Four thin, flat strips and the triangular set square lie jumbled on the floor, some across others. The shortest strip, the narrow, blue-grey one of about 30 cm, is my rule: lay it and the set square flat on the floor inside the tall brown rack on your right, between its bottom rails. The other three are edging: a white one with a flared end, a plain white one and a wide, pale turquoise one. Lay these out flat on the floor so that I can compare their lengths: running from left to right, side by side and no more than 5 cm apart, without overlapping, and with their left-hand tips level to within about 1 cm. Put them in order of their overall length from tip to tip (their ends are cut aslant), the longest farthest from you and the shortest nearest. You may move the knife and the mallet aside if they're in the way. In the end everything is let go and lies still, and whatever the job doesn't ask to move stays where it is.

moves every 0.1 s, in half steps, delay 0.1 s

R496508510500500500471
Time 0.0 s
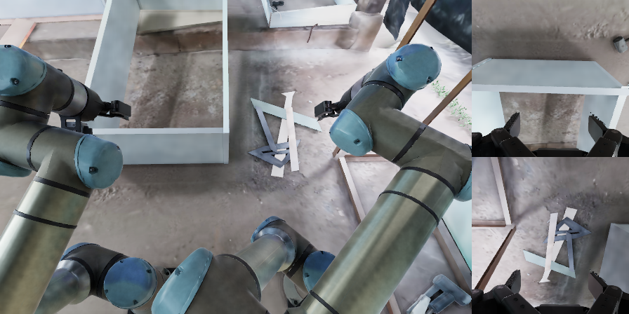C556 R571635374497588547400498497087 L418629371499586550400500498088

R491516521500500500471
R485534541498500501471
R479544554497500499486
R469562576493498499500
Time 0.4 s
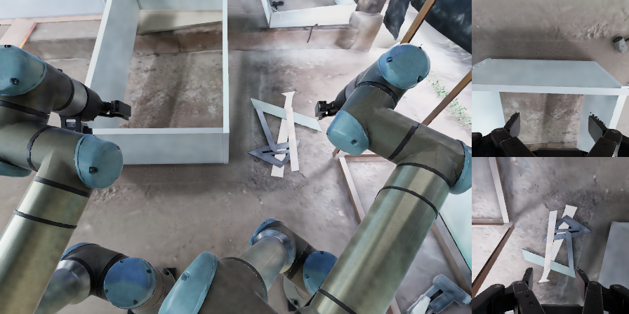C556 R569639380497589546400498497059 L418629371499586550400500498088

R463572589489496500500
R458584602483494501500
R458584606482492499500
R455586610480492498500
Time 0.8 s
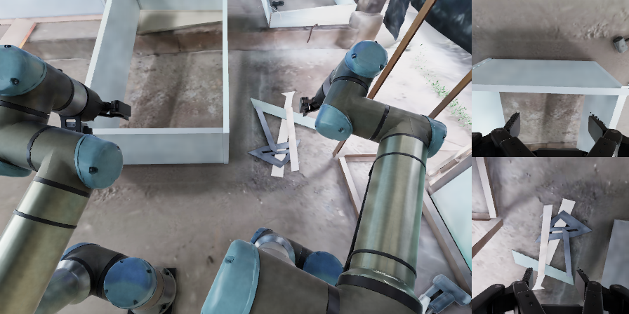C556 R562654398496593538400498494059 L418629371499586550400500498088

R456586612480492498500
R456588612480492498500
R456586614481492495500
R456588612479492496500
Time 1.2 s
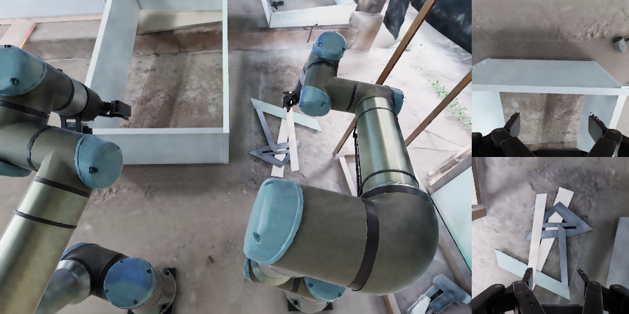C556 R554670418496597525401499489059 L418629371499586550400500498088

R454588614479492496500
R454590612480492498500
R454588612481492497500
R455586610481492495500
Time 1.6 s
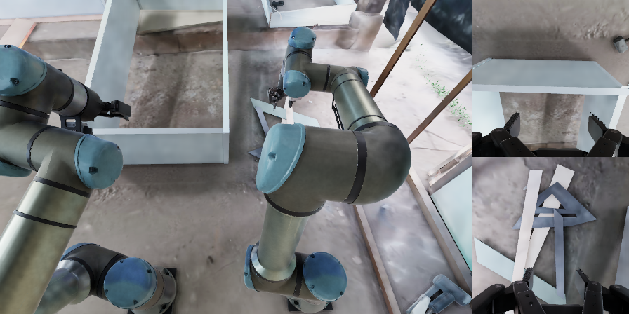C556 R545686438497599512401499484059 L418629371499586550400500498088

R458584606481492495500
R461578599483494496500
R465570588488496498500
R472558572493498499500
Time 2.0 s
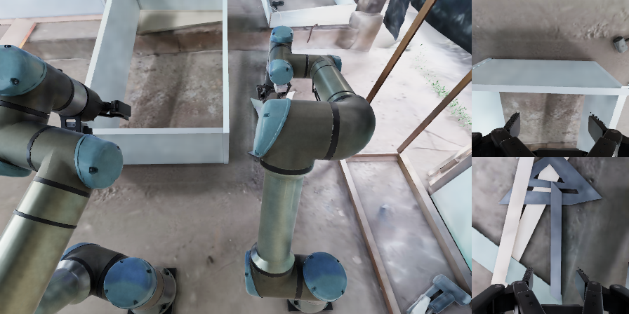C556 R538700456499600502402500480059 L418629371499586550400500498088

R476550562
R481536547
R485528537
R491514519
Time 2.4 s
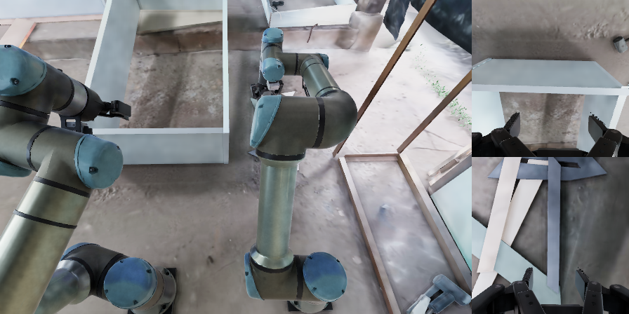C556 R534707466500600500402500480059 L418629371499586550400500498088

R497508508
hold
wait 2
R504512488
R506524472
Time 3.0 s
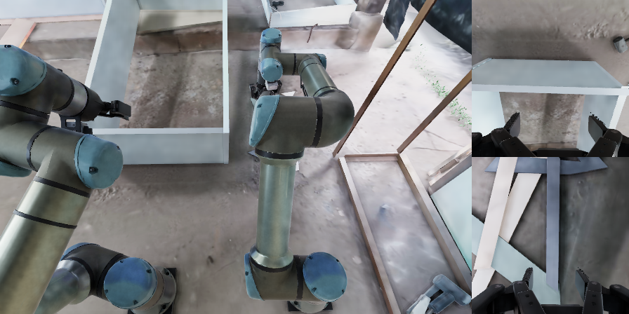C556 R534709467500600500402500480059 L418629371499586550400500498088

R509542449497500503500
R512546441495500504500
R512550436496500506500
R510544442498500505500
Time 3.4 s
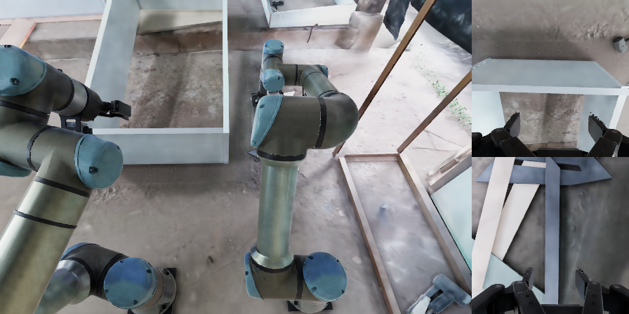C556 R536718457498600498402497480059 L418629371499586550400500498088

R509544453
R506546463499500503500
R505548476
R503548486
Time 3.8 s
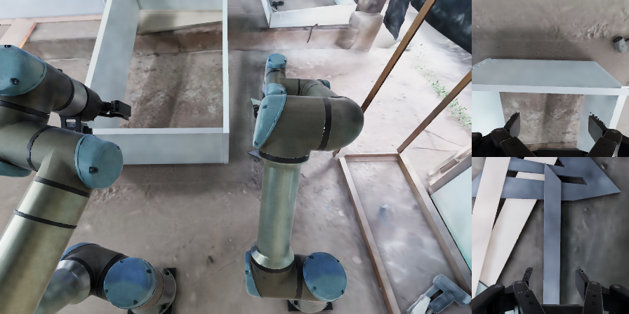C556 R537726449496600497402495480059 L418629371499586550400500498088

R503540497
R501536497
R500518500
R499510498
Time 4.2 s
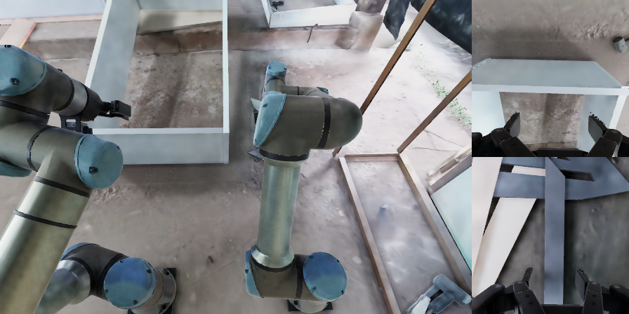C556 R537732449496600497402495480059 L418629371499586550400500498088

hold
hold
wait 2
R500500500498500501460
R500498500498500501460
